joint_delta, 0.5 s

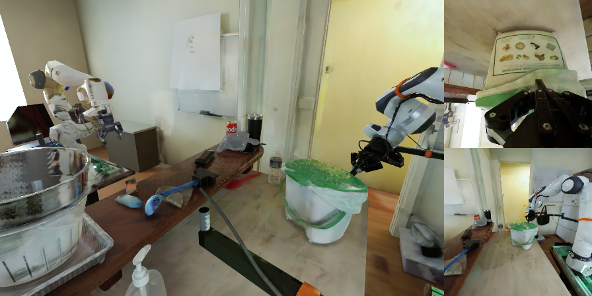R joints -40 11 -22 -112 43 87 -136, 376 -326 199, 36 68 -64, -87 49 3, 0. Camera 259 590 580, 61 -72 -34, -76 -65 0

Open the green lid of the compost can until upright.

R500533505471549508443500
